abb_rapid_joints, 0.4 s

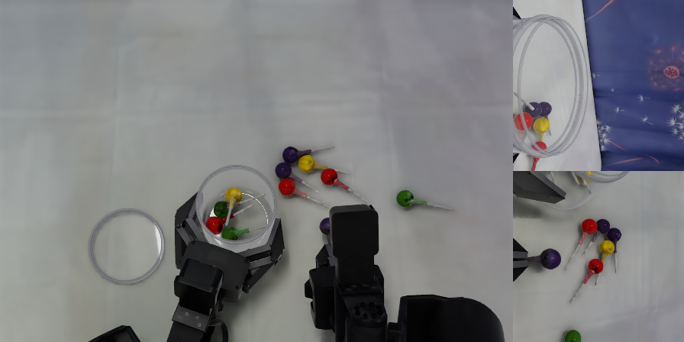R joints -9 -44 64 -125 -74 15 -72, 282 -95 52, 57 2 -82, 3 -100 -1, 3. L joints -1 29 -62 -86 18 -22 34, 358 18 51, 91 -37 -18, -37 -93 0, 99. Camera 157 8 862, 29 -1 -96, -5 -100 0
T_ROB_R: MoveAbsJ [-8.8,-44.4,63.9,-124.8,-73.9,15.2,-72.2], vmax, fine, tool0;
T_ROB_R: g_MoveTo 2.6;
T_ROB_L: MoveAbsJ [-1.5,29.4,-61.7,-86.3,18.0,-21.7,34.4], vmax, fine, tool0;
T_ROB_L: g_MoveTo 98.6;

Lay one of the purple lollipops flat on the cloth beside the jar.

T_ROB_R: MoveAbsJ [-5.2,-41.3,62.6,-119.5,-69.6,14.2,-69.3], vmax, fine, tool0;
T_ROB_R: g_MoveTo 0.0;
T_ROB_L: g_MoveTo 79.5;
